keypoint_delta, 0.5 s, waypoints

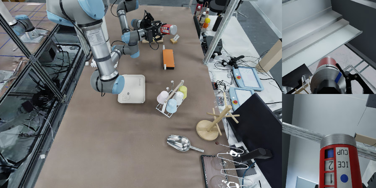R 191 604 1034, 96 -9 27, 17 94 -28, 68. L 125 633 1107, 59 -30 -75, -59 -80 -14, 38. Camera 1000, 0 81 58, 100 0 0

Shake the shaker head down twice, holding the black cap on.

R499500502496525502494442512 L507529490511490522470427508
